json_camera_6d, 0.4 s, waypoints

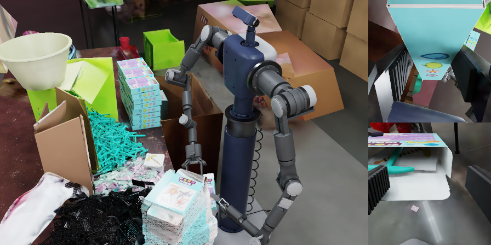R 59 300 2063, 3 85 -53, -97 15 19, 71. L 157 393 1958, -66 -49 57, -24 -58 -77, 35. Camera 1329, 0 -83 -56
{"right": {"position": [0.059, 0.300, 2.063], "rotation": [-0.240, -0.508, -0.827, -0.970, 0.151, 0.189], "gripper": 0.071}, "left": {"position": [0.157, 0.393, 1.958], "rotation": [-0.713, 0.649, -0.263, -0.244, -0.583, -0.775], "gripper": 0.035}}

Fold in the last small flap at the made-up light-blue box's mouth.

{"right": {"position": [0.073, 0.308, 2.047], "rotation": [-0.245, -0.517, -0.820, -0.969, 0.160, 0.188], "gripper": 0.073}, "left": {"position": [0.155, 0.391, 1.958], "rotation": [-0.714, 0.650, -0.260, -0.244, -0.579, -0.778], "gripper": 0.032}}
